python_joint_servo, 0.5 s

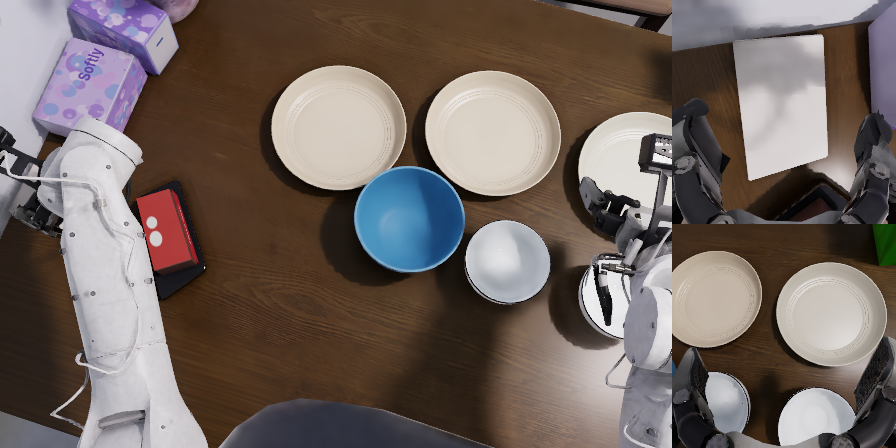R joints -68 -72 83 -105 -71 5 61, 559 -235 195, 80 13 -58, 14 -99 -2, 120. L joints 65 -103 -122 -92 119 49 -73, 380 488 67, 7 54 -84, 99 -13 0, 103. Camera 176 20 1027, 27 8 -96, 30 -96 0
right.servo_j([-1.189, -1.258, 1.441, -1.836, -1.237, 0.081, 1.071])
right.gripper.move(0.120)
left.servo_j([1.130, -1.802, -2.130, -1.597, 2.081, 0.862, -1.268])
left.gripper.move(0.103)

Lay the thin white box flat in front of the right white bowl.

left.servo_j([1.089, -1.807, -2.248, -1.428, 1.920, 0.850, -1.035])
left.gripper.move(0.104)
